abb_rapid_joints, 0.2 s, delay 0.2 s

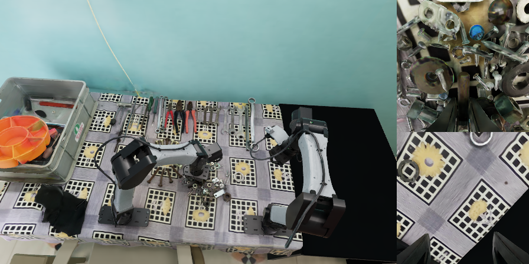R joints -8 75 71 -81 -7 -47, 224 -301 184, 12 11 -99, 63 -78 -1, 57. L joints -57 109 70 -51 0 -47, 180 11 18, -1 1 -100, -17 -99 0, 13. Camera -179 -10 977, 53 2 -85, 6 -100 1
T_ROB_R: MoveAbsJ [-8.2,74.7,71.0,-80.5,-7.0,-46.6], vmax, fine, tool0;
T_ROB_R: g_MoveTo 57.3;
T_ROB_L: MoveAbsJ [-57.2,109.0,69.6,-51.1,0.0,-47.5], vmax, fine, tool0;
T_ROB_L: g_MoveTo 12.7;

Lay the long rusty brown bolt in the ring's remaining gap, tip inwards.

T_ROB_R: g_MoveTo 58.0;
T_ROB_L: MoveAbsJ [-57.1,108.0,70.8,-53.1,0.0,-47.4], vmax, fine, tool0;
T_ROB_L: g_MoveTo 0.0;
